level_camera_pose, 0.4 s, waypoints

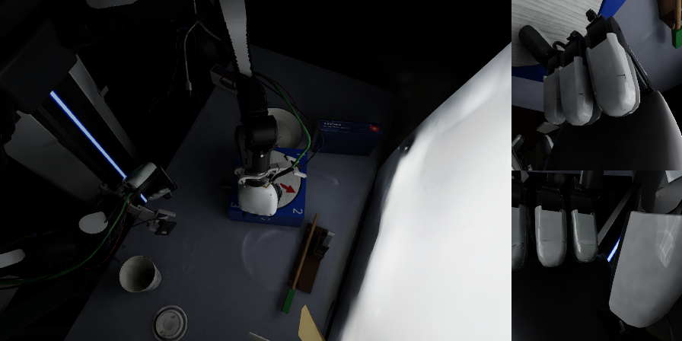R -228 806 269, -1 100 -9, -5 -9 -99, 34, tips 43 103 72, 47 43 77, 26 77 10, 41 75 -2, 54 74 -18. L 8 825 336, -38 76 53, -2 56 -83, 21, tips 40 -95 74, 40 -47 77, 23 -72 14, 36 -75 1, 53 -72 -12. Camera 948, 0 91 41, 100 0 0
R443702317499600491495491401034t500500500i500500500m500500500r500500500l500500500 L502706334462576553498556417021t500500500i500500500m500500500r500500500l500500500

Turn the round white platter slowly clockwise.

R443702317499600491495491401040i500501500 L499707338462574555496558419019
